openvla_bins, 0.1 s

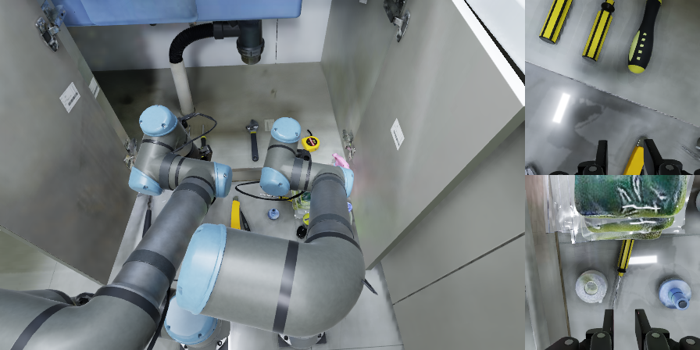R 45 35 1053, -4 50 87, 1 87 -50, 21. L -202 -21 977, 11 31 94, 88 -47 5, 34. Camera 1007, 0 -55 -84

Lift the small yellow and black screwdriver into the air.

136 131 131 132 131 140 61 127 132 127 129 130 116 97
